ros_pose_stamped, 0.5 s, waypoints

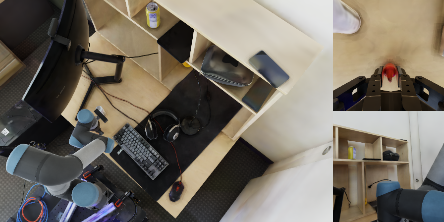R 289 250 31, 0 0 -100, -11 -99 0, 22. Camera 217 -341 1644, 25 20 -95, 62 -78 0
pose: {position: {x: 0.2889, y: 0.2503, z: 0.0310}, orientation: {x: -0.998, y: 0.055, z: 0.002, w: 0.002}}
gripper: {position: 0.0222}

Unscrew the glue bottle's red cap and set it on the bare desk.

pose: {position: {x: 0.2894, y: 0.2494, z: 0.0293}, orientation: {x: -0.998, y: 0.057, z: 0.002, w: 0.002}}
gripper: {position: 0.0451}
